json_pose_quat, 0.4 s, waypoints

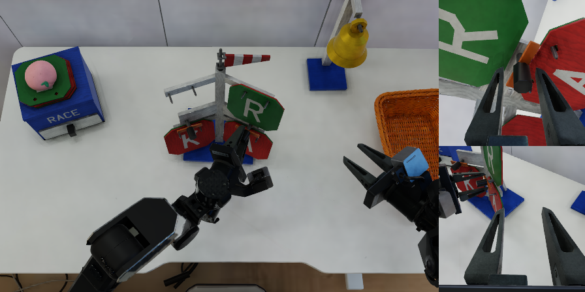R 315 -228 274, 75 61 -25, 62 -78 -5, 37. L 406 -29 156, 89 -44 -12, -28 -30 -91, 32. Camera 39 25 1035, 36 0 -93, -1 -100 0
{"right": {"position": [0.315, -0.228, 0.274], "rotation": [0.221, -0.749, -0.247, -0.573], "gripper": 0.037}, "left": {"position": [0.406, -0.029, 0.156], "rotation": [0.230, -0.513, 0.547, -0.620], "gripper": 0.032}}

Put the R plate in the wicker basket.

{"right": {"position": [0.390, -0.155, 0.240], "rotation": [0.348, -0.694, -0.357, -0.520], "gripper": 0.036}, "left": {"position": [0.369, 0.014, 0.180], "rotation": [0.199, -0.542, 0.526, -0.624], "gripper": 0.034}}
